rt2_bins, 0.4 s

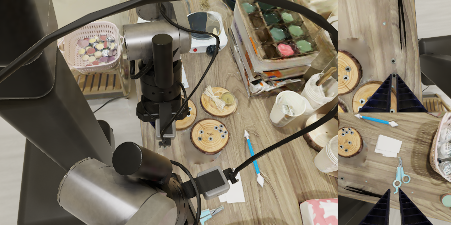R 256 -340 106, 41 11 -90, 26 -97 0, 18. L 231 -136 27, -2 -31 -95, -100 9 0, 11. Camera 201 -418 682, 7 46 -88, 99 -15 0

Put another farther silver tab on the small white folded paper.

0 128 128 128 128 128 128 206 128 128 129 128 128 128 241
